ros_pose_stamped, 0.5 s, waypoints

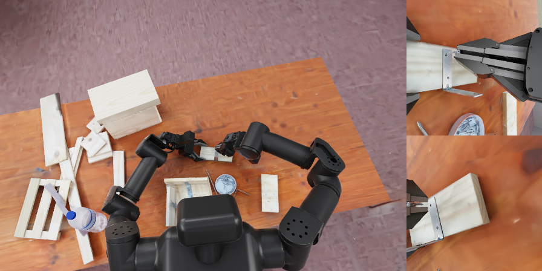R 442 -80 53, 25 41 -88, -86 51 -1, 6. L 440 -9 18, -15 -81 -57, -98 19 -1, 64. Camera -10 0 1226, 41 -1 -91, -7 -100 -2
right_pose: {position: {x: 0.4421, y: -0.0797, z: 0.0530}, orientation: {x: -0.479, y: 0.841, z: 0.120, w: 0.218}}
right_gripper: {position: 0.0059}
left_pose: {position: {x: 0.4399, y: -0.0091, z: 0.0183}, orientation: {x: 0.564, y: -0.683, z: 0.297, w: 0.356}}
left_gripper: {position: 0.0641}

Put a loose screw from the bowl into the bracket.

right_pose: {position: {x: 0.4376, y: -0.0817, z: 0.0490}, orientation: {x: -0.480, y: 0.841, z: 0.121, w: 0.216}}
right_gripper: {position: 0.0000}
left_pose: {position: {x: 0.4398, y: -0.0092, z: 0.0183}, orientation: {x: 0.564, y: -0.683, z: 0.298, w: 0.356}}
left_gripper: {position: 0.0235}
